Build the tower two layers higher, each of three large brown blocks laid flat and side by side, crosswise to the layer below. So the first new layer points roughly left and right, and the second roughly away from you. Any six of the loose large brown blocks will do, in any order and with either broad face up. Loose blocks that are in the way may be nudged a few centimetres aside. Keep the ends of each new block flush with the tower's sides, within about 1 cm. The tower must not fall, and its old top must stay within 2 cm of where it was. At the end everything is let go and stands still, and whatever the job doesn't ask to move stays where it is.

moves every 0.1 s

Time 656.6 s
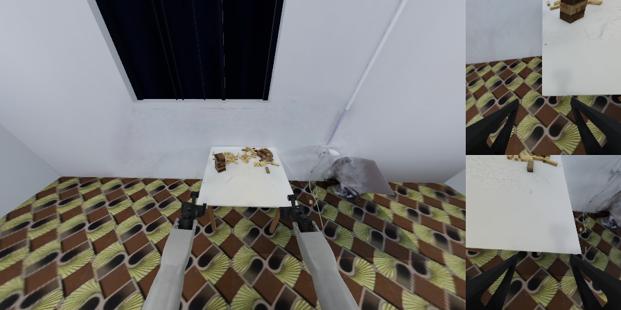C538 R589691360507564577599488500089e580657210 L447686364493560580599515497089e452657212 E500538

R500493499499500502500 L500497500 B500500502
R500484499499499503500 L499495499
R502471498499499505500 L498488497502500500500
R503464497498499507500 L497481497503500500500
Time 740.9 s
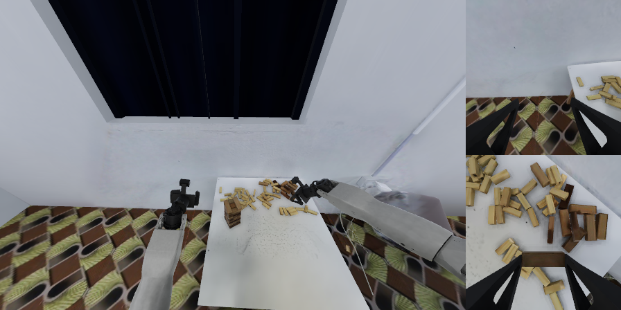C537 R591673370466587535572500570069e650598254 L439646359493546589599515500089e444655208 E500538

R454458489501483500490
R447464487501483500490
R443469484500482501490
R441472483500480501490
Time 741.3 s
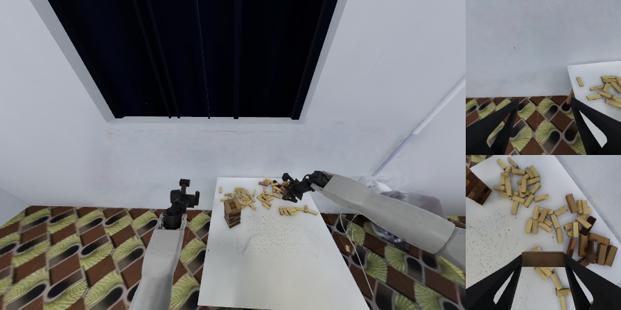C537 R572660363458587526552500585069e650594259 L439646359493546589599515500089e444655208 E500538

R441470486501480500490
R441468487501480500490
R440466487501480501490
R440467487501480501490
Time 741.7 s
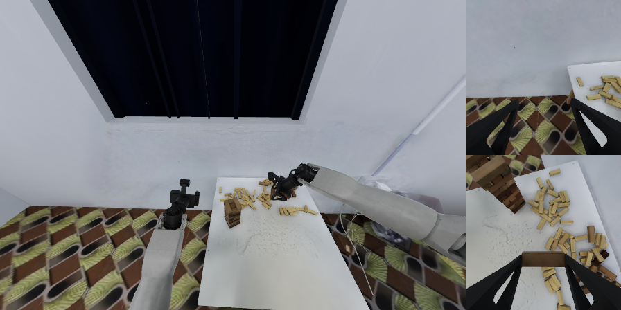C537 R550649357452587512527501596069e645591268 L439646359493546589599515500089e444655208 E500538

R439469486501480500490
R438470485501481500490
R437473484501480501490
R436476483501479501490
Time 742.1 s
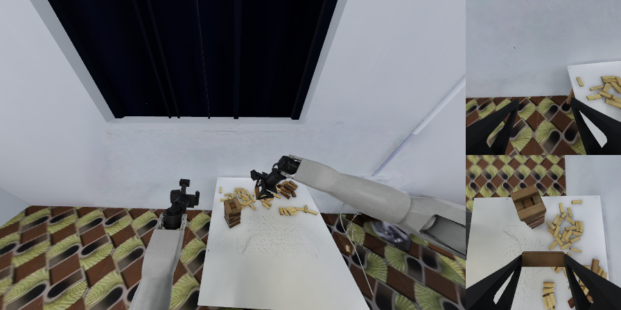C537 R526639350450587499500501600069e636589281 L439646359493546589599515500089e444655208 E500538

R438484484501479500490
R439489484501479500490
R450495488501485500490
R460498490501489500490
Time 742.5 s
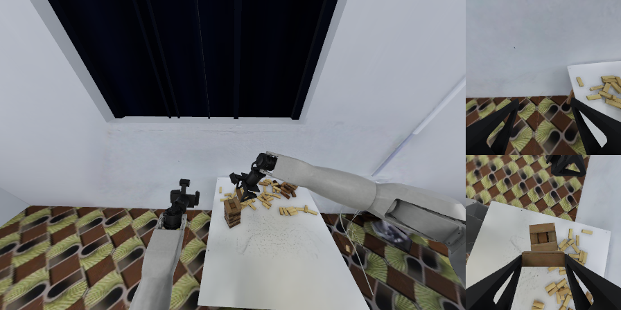C537 R504635344452587487474500597069e622587292 L439646359493546589599515500089e444655208 E500538

R472502492500491500490
R479505494500492500490
R486506497500494500490
R491508497500496500490
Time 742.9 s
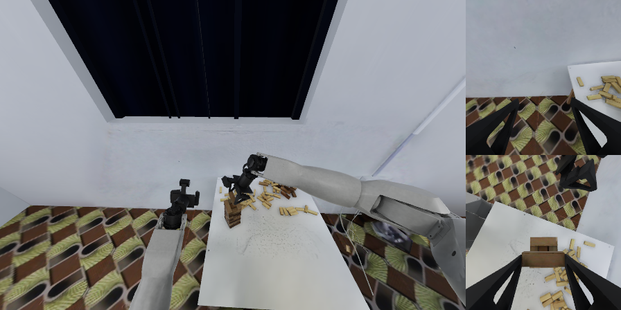C537 R497637342453586483465500594069e616588296 L439646359493546589599515500089e444655208 E500538

R496509499
R498510499
R499510499
R499512498
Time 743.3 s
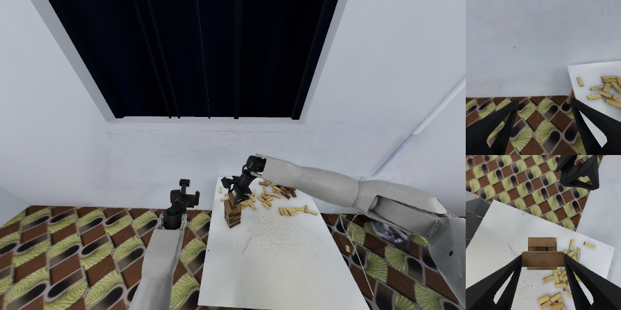C537 R497640343453586483465499594069e616589296 L439646359493546589599515500089e444655208 E500538

R499513498
R499513498
R498508498
R498504498
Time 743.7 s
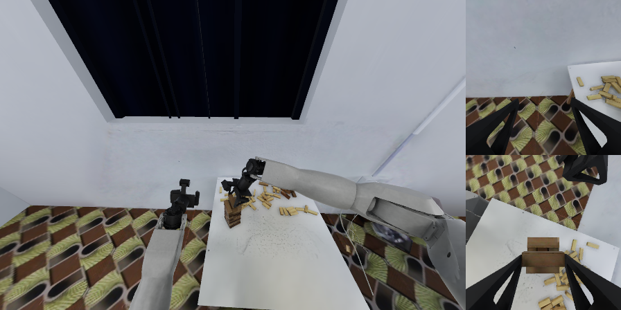C537 R497643342453586483465500594069e615590295 L439646359493546589599515500089e444655208 E500538

R498501499
hold
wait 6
R501504500
R502506500
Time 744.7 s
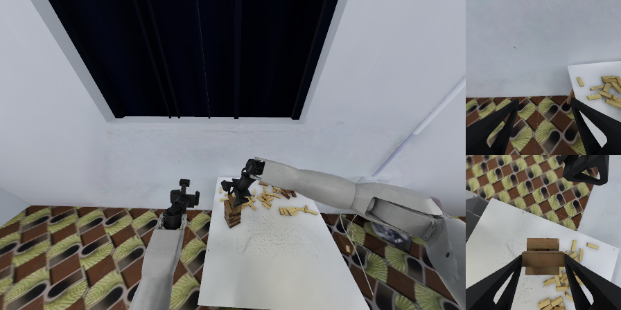C537 R497644342453587483464499593069e615590296 L439646359493546589599515500089e444655208 E500538

R502508500
R502508499
R502508500
R502507499
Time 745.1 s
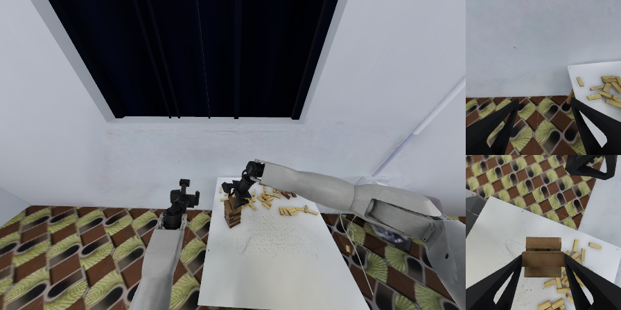C537 R497647342453587483464499593069e615592295 L439646359493546589599515500089e444655208 E500538

R501508499
R501508499
R501507500
R500506500
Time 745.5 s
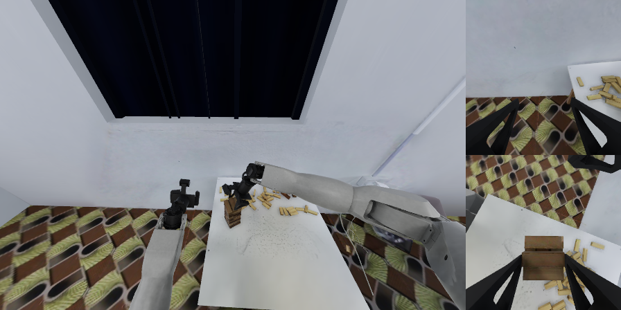C537 R498650342453587483464500593069e615593294 L439646359493546589599515500089e444655208 E500538

R499507500
R500506499
R500504499500500500522
R500501499500500500522
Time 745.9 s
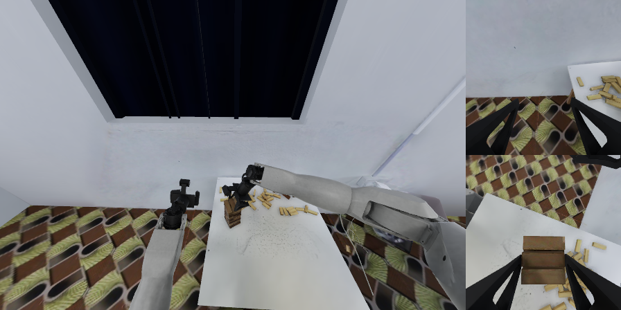C537 R497652342453587483464499593078e615594294 L439646359493546589599515500089e444655208 E500538

R500500500500500500520
hold
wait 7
R502495501
R503490501
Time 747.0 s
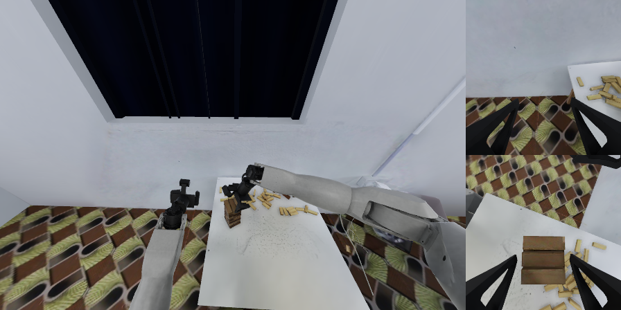C537 R498652342453587482464500593089e615593294 L439646359493546589599515500089e444655208 E500538

R504484501
R504479502
R506470501
R509465499
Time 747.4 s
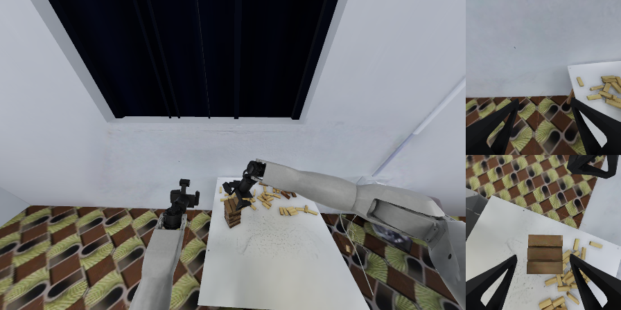C537 R499644341453587482464500593089e618590294 L439646359493546589599515500089e444655208 E500538

R524467488
R538470480
R543478478
R541485482
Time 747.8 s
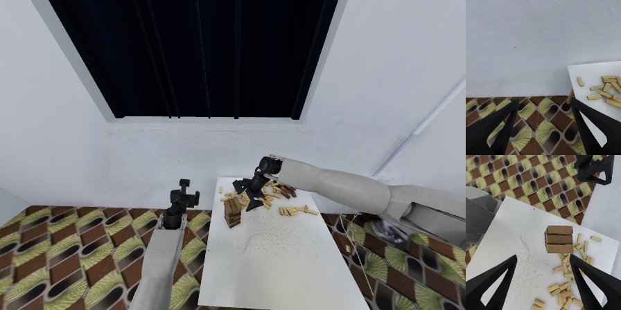C537 R511634334453587482464499593089e629585288 L439646359493546589599515500089e444655208 E500538

R529489486e526497480
R521490489e518499484
R513494491
R511500491
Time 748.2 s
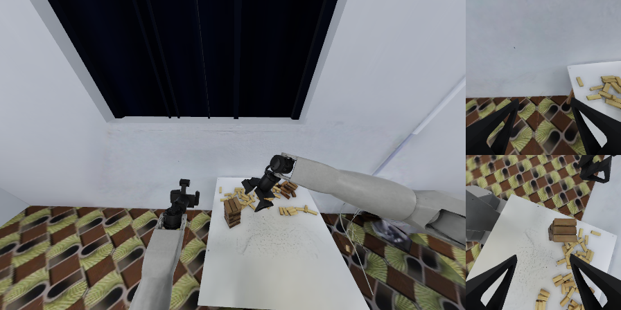C537 R518629331453587483464498593089e636583283 L439646359493546589599515500089e444655208 E500538

R507501495
R503500498
R501500498
R501499498
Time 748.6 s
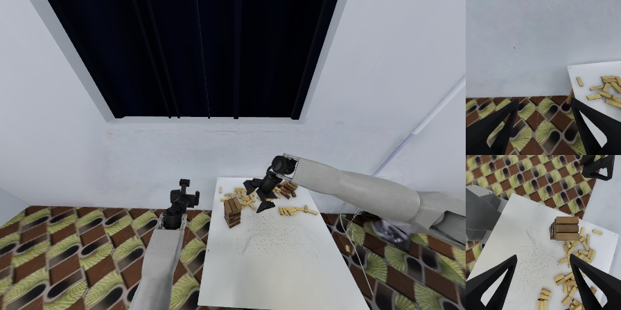C537 R519629330453587483464499593089e637583282 L439646359493546589599515500089e444655208 E500538

hold
hold
hold
hold
